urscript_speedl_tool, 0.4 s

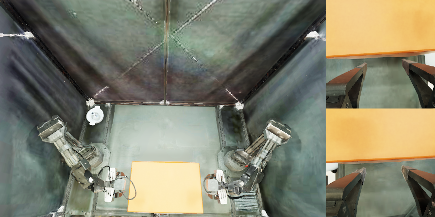R 239 956 4, -56 83 1, 1 0 100, 61. L -205 957 14, 56 83 -1, -1 -1 -100, 61. Camera 1136, 0 90 45, 100 -1 0

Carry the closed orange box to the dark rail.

speedl(in_tool([-0.070, 0.002, 0.101, -0.01, 0.16, 0.00]), a=5) # right
rq_move(1) # right
speedl(in_tool([-0.072, -0.002, 0.103, -0.02, 0.16, 0.01]), a=5) # left
rq_move(1) # left
